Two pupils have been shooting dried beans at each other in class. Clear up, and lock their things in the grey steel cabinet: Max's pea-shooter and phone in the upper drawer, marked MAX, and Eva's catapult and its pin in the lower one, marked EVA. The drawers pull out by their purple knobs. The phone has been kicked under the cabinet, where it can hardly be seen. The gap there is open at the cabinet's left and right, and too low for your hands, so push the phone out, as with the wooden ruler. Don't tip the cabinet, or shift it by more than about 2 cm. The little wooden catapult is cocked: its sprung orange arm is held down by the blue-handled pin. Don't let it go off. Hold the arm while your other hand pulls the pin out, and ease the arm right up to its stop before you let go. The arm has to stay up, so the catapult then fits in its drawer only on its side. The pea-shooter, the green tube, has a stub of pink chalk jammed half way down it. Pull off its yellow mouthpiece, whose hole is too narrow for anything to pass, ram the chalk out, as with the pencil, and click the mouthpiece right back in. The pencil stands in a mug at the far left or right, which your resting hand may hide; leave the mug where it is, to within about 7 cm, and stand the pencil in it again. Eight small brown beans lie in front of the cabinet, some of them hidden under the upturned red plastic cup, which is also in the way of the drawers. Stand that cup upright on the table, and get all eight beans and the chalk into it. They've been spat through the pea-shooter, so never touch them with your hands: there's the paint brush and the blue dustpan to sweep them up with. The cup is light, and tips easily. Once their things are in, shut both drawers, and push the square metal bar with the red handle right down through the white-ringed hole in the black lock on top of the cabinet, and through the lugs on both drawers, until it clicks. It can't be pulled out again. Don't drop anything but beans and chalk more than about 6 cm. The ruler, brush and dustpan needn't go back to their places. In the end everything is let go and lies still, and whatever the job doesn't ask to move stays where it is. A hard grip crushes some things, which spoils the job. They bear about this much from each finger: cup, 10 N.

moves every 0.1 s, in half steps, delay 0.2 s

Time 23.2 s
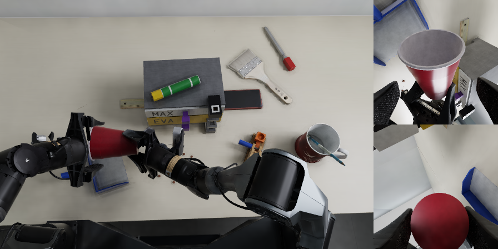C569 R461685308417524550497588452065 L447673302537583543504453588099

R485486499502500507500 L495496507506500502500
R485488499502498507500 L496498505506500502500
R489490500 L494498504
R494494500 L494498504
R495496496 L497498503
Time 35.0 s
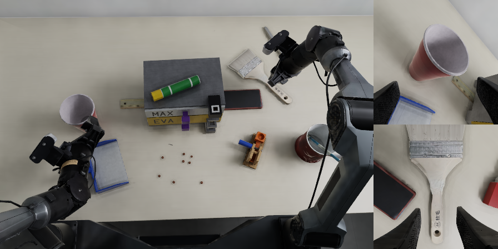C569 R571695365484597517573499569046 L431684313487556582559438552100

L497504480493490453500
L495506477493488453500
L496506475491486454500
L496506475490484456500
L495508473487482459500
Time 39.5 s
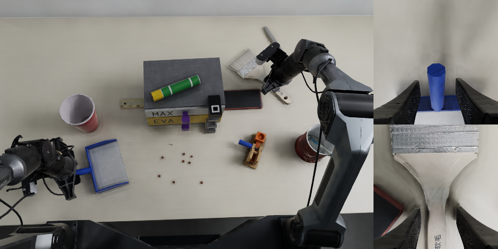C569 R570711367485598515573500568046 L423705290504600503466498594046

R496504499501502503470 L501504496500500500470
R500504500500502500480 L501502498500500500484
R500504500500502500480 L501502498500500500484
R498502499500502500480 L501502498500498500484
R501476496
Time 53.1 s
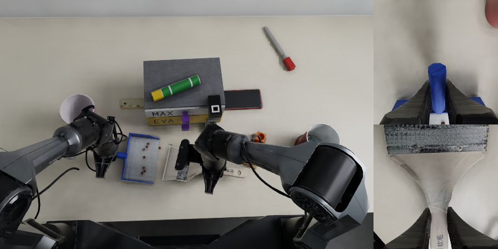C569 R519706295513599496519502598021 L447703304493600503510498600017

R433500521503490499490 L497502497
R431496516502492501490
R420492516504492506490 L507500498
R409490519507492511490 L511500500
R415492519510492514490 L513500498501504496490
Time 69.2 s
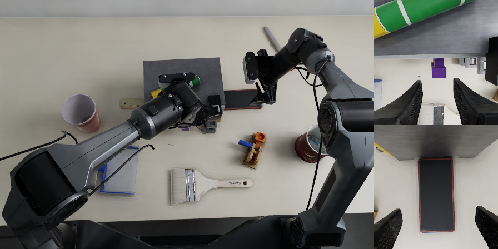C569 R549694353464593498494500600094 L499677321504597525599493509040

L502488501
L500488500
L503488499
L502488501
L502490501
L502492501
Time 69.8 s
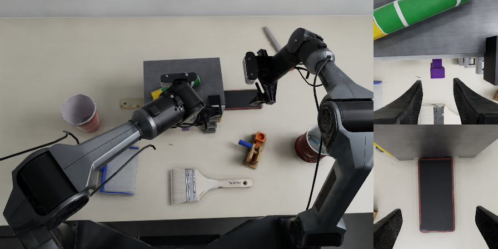C569 R549694353464593498494500600094 L500677321504597526600494507040

L502494501
L500494500
L500496500
hold
hold
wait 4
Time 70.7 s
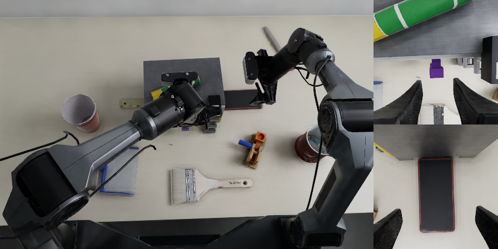C569 R549694353464593498494500600094 L500676321504596526600494507040

hold
R490524499 L500528506
R482550496 L500554513
R476572496 L501572515
R472586494 L502580518
R470580494 L501560515
R472572494 L499536510
R480546495 L497520508
R489526496 L495516507
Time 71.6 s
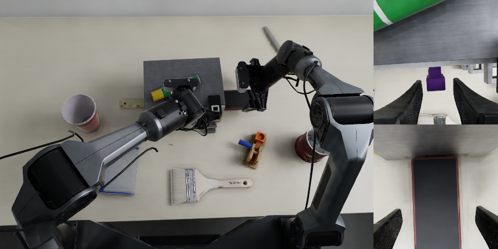C569 R545708353464593498495500600094 L501686323504596526600494505040

R493512495 L496516505498500499472
R496510494 L494516504498500499472
R496510494 L494514504497498501486
R496508494 L501512503500500500491
R498506495 L501512503500500500491
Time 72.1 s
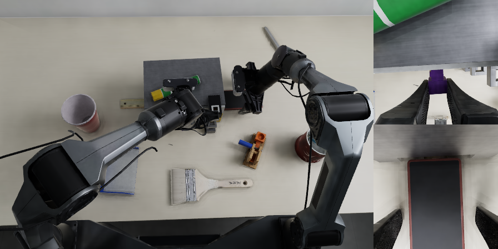C569 R544711353464593499495499600094 L500686323504596526600495505023

R499504497 L501510503498500499491
R499504497 L504512478
L506512453
R499502497 L506512430
R499502497 L507512415
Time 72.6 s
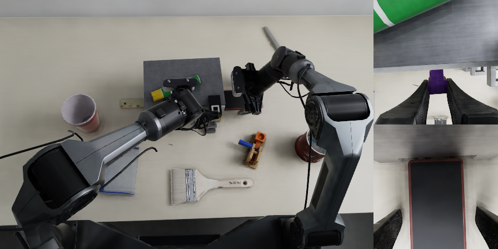C569 R543711353464593499495499600094 L500686322504596527600494506023

R499502497498500499464 L505514413
R499502497498500499464 L505514413
R500502500498500499479 L505514413
R504502501498500499491 L505514413
R503502503500502500491 L507514413
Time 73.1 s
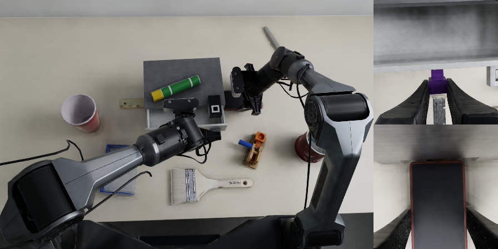C569 R543711352464593498494500600068 L501686307504596527600494506023

R503502503501500498491 L507512413
R520490503 L507512420
R537476504 L507512426
R533450497500500500490 L503512448
R529426491500502500490 L503512467
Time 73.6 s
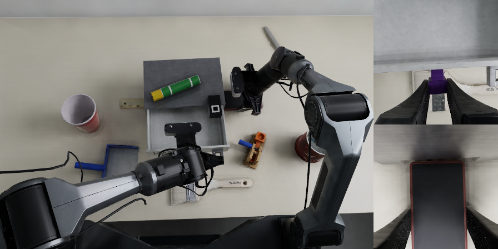C569 R543711352464593498494500600068 L502686294504596527600494506023

R521410476504504501490 L503512480
R518406462506508502490 L502512484
R520414450506510502490 L502512482496500501522
R523420447504512501490 L502512484496500501522
R522422444506512500490 L501510485496500501514
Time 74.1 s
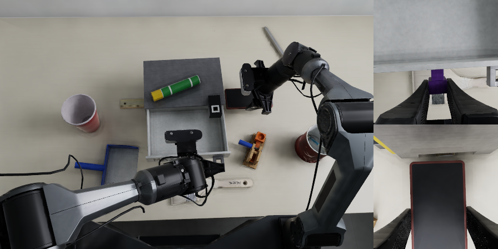C569 R548700348465594499496500600068 L502686291504596527600494506027

R522422444508512501490 L501504492
R516422444513510500490 L499474491
R511422445513510500490 L497448490
R499424442515508501490 L489430507502506501500
R492428444514508503490 L481418523503512499500
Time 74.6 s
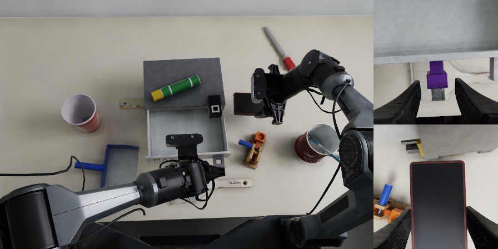C569 R552686335465593507504494600068 L503687288504597525600495506044

R480432442514506503490 L474424544504520499500
R471434443514504503490 L467432558506522500500
R459440443511502504490 L462446565506524500500
R452444445509500503490 L461456569506526500500
R445450447509496505490 L459464573506528500500
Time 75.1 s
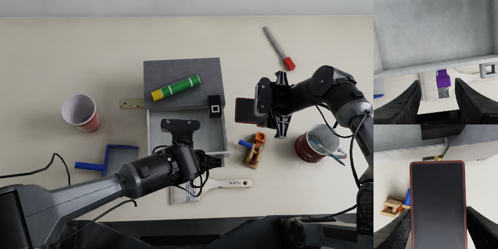C569 R548674324465592516508486599068 L498675295507596527600495494044

R442452448509494505490 L459470573506528500500
R440454447509492505490 L461472575507530498500
R440454447506492506490 L463472576508530496500
R440456449506492508490 L464470577510530497500
R440456449506492508490 L464468577510530497500
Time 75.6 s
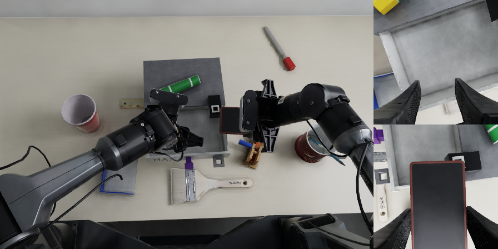C569 R535666314461590519504481598068 L489672310509596526597497475044

R436460452504490508490 L466468577510530497500
R434464458502490507490 L466470577510530497500
R430472471498490506490 L466476577509530499500
R423478483496492505490 L464478578509530499500
R423496501491494501490 L464478578509530499500
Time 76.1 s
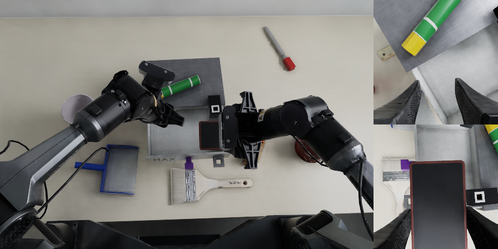C569 R522662304457589514496483598068 L481668324515595527590498457044

R428510513488494498490 L464476578509530499500
R433522527489496496490 L463478576508530501500
R439526536489498494490 L459480573506530500500
R442530537491500495490 L458492570506528502500
R446530540493502495490 L459502568504528501500
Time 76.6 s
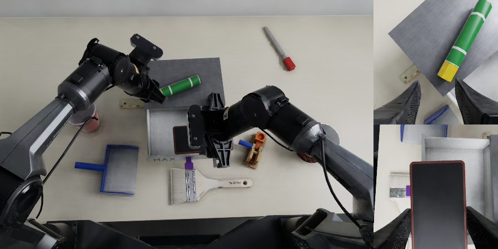C569 R507668306461592502491494599068 L474666340521593528580500440044

R448532539495502496490 L463516563504526501500
R450534540496502499490 L466526560504526499500
R461544531 L478516539504518499500
R474552525 L489502524504510499500
R481548517505500504490 L497488514505504498500
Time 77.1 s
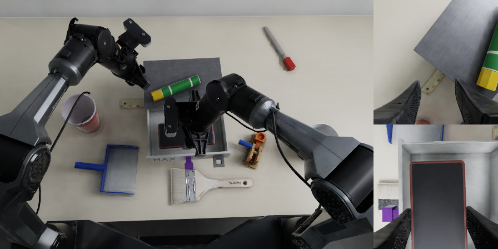C569 R498681312467594494491503600068 L466671352525594525568501427044

R488544509505500504490 L498484512505502498500
R492522504 L499486510
R492502504504500506490 L497486509
R496496501 L497488508
R496496499 L499492504
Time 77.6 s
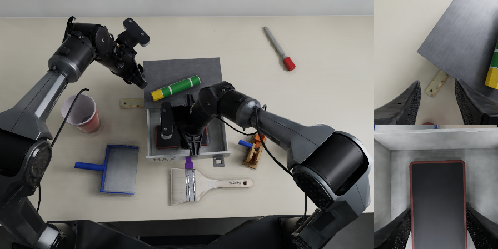C569 R496689314466594497492501600068 L466671353526593526567502426044

R499496497499500502514 L499496502
R499496497499500502511
R498496499499500502506
R498496499
R500470500
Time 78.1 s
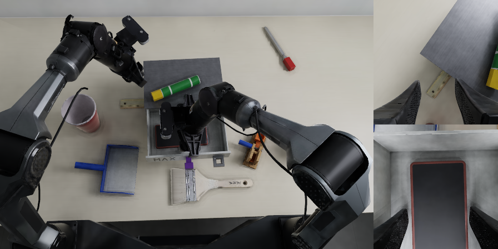C569 R496689314465594496492501600079 L466670354526593526567502426044

R500444500
R501422496501502504500 L522494491502506501500
R506408496502506507500 L545488482502514501500
R515412486502516513500 L562482473504520501500
R524418479500524517500 L575480469504524501500
